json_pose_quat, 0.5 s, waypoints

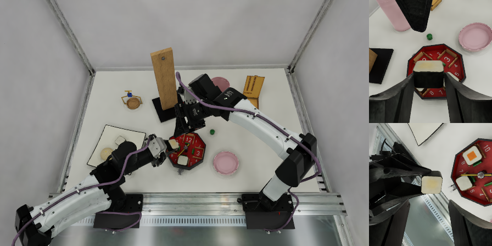R 209 36 260, 4 71 -70, 51 -62 -60, 53. L 173 86 204, 54 -81 -23, -84 -51 -18, 41. Camera -160 2 970, 49 3 -87, 0 -100 -3
{"right": {"position": [0.209, 0.036, 0.260], "rotation": [0.368, -0.891, -0.237, -0.122], "gripper": 0.053}, "left": {"position": [0.173, 0.086, 0.204], "rotation": [0.243, 0.654, -0.432, 0.571], "gripper": 0.041}}

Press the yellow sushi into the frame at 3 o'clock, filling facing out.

{"right": {"position": [0.197, 0.045, 0.233], "rotation": [0.388, -0.888, -0.217, -0.119], "gripper": 0.054}, "left": {"position": [0.176, 0.087, 0.217], "rotation": [0.245, 0.647, -0.410, 0.595], "gripper": 0.000}}
